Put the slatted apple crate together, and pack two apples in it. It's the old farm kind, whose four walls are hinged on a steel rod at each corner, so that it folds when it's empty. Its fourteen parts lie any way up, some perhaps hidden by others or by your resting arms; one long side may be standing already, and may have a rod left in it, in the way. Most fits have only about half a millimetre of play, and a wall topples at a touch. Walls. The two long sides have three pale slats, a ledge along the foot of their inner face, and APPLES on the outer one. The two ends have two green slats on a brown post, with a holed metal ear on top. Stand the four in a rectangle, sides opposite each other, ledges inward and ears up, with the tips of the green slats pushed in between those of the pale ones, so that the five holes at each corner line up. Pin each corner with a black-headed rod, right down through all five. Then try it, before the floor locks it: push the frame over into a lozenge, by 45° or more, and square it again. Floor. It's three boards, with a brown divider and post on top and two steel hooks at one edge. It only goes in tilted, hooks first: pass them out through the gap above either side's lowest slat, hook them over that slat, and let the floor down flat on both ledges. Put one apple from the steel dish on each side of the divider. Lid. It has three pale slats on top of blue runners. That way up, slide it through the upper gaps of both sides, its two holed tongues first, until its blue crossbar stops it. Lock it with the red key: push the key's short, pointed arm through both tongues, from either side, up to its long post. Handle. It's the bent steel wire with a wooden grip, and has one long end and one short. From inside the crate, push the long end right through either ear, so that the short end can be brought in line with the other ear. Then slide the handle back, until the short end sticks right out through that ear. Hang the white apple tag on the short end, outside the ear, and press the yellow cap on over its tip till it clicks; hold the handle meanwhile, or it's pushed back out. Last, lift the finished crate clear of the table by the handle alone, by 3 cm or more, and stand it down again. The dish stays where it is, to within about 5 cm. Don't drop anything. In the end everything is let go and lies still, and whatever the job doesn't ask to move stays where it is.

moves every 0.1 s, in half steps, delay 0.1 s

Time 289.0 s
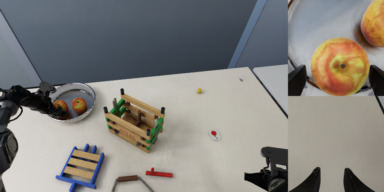C549 R600653299542579544590470467028 L399678383527587541585499447083

L503498508
L503498508
L503498506
L504500504
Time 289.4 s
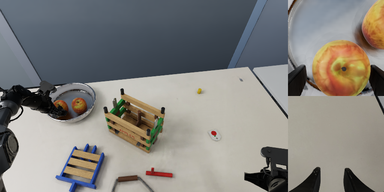C549 R600653299542579544590470467028 L399678383526587542585500447083

hold
hold
hold
hold
L498500498500500500475
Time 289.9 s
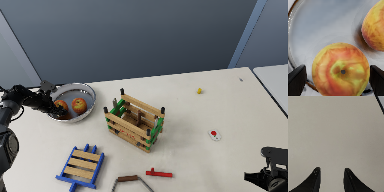C549 R600653299542579544590470467028 L400678384526587543585501447083

L498500498500500500475
L500500498500500500486
L498500498500500500492
L500500498500500500493
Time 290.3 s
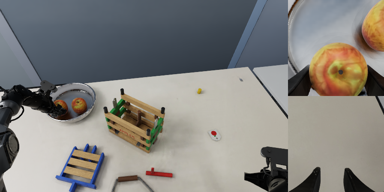C549 R600653299542579544590470467028 L400678384526587543585501447066

L500500498500500500493
L500474498
L498446498
L503408492502496502490
L505372489507492505490
L525354491511488507490
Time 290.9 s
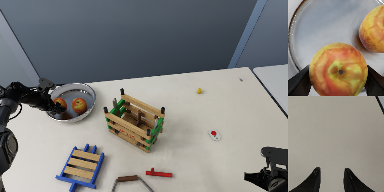C549 R600653299542579544590470467028 L400668384525586544586502449066

L545354493513488510490
L575372493511490511490
L593388493509492511490
L607404494509494509490
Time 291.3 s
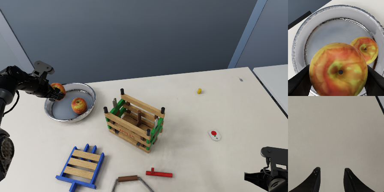C549 R600653299542579544590470467028 L408648384518584552588510454066

L613412497511496509490
L601426498511496507490
L587436498513496508490
L574440501513496506490
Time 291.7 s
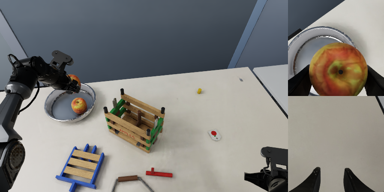C549 R600653299542579544590470467028 L429636384514582555588516455065

L548450502511496505490
L550456500512498503490
L559454497512500503490
L571450496514500504490
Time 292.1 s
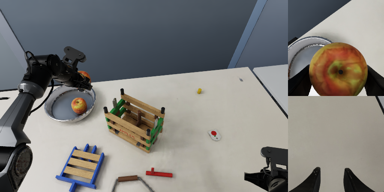C549 R600653299542579544590470467028 L438632383512581558588518455065

L559456497512500503490
L559458495512500503490
L563458493514500504490
L572458490514500504490
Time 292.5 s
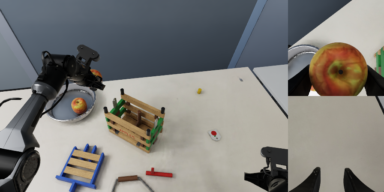C549 R600653299542579544590470467028 L450629382512579559586521454065

L559460493512500501490
L560466487510500501490
L564470483510500503490
L571472478509500505490
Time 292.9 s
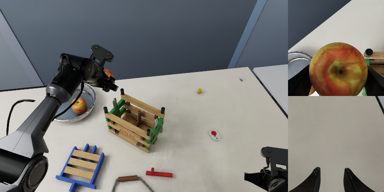C549 R600653299542579544590470467028 L462627379512578561585523453065

L558474483510500503490
L555484476505500505490
L556494472503500508490
L554500468501498510490
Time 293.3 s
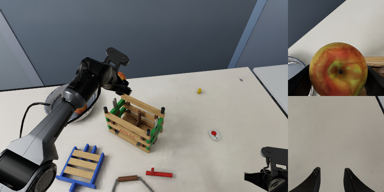C549 R600653299542579544590470467028 L474626375512577563584526452065

L544504471499498510490
L527514475495496511490
L510524479492494513490
L500526482492494513490
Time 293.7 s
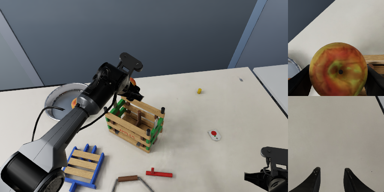C549 R600653299542579544590470467028 L482628370509579561582529451065

L496522485494494513490
L493518487495494511490
L495518487495496511490
L495520489495496509490
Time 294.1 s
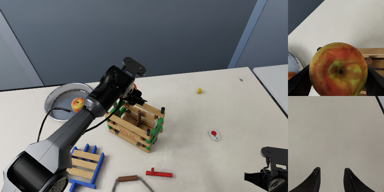C549 R600653299542579544590470467028 L483631367504581558582531451065

L495518491495496509490
L493518491495496509490
L493516491495496509490
L493508495499496508490
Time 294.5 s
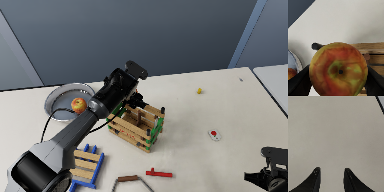C549 R600653299542579544590470467028 L483634366501583556581532451065

L492504497499496506490
L492500499
L492500499
L492500501
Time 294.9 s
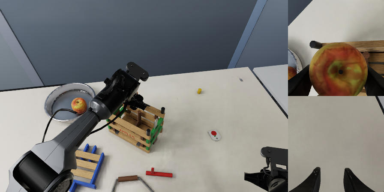C549 R600653299542579544590470467028 L483635365500583555581533451065

L492500501
L494498501502498502504
L496498502502498502490
L500498502502500500493
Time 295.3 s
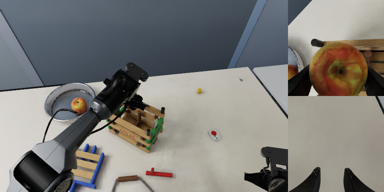C549 R600653299542579544590470467028 L482635365498583555581534452065

L500498500500500500493
L500498500500500500493
hold
L500518500498498502490
L500538502495496505490
